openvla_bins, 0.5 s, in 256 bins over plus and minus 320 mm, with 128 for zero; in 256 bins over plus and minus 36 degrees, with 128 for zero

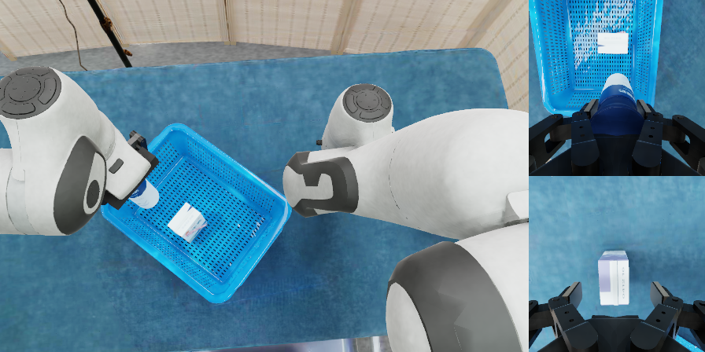R 147 -9 903, 1 29 96, -3 96 -29, 78. L -242 8 737, 0 29 96, -59 77 -23, 44. Camera 974, 0 -30 -96

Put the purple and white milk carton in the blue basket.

128 128 128 128 128 128 233 128 128 128 129 128 128 12
